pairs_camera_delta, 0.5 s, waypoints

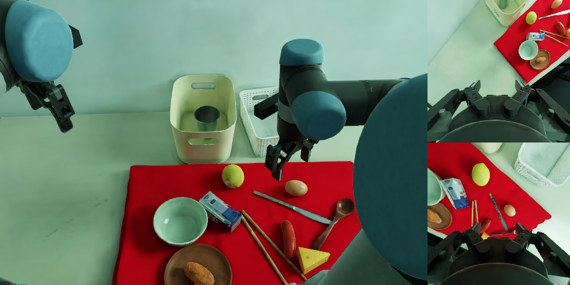R 179 57 825, 8 75 66, 79 -45 42, 85. L -296 -49 651, -1 67 75, 77 48 -42, 85. Camera 788, 0 -69 -73

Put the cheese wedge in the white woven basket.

R: position x=+48 y=+173 z=-56 rotation rx=-6.5 ry=+21.8 rz=+19.2 grip=+1
